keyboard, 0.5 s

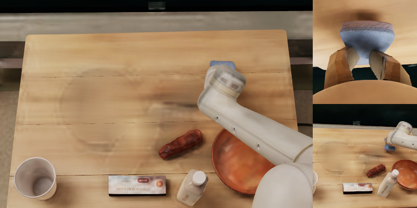R 189 1277 638, 12 81 57, -98 1 20, 65. Camera 1326, 0 92 39, 100 0 0

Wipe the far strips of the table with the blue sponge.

> a136 r3 s17 q8 x6
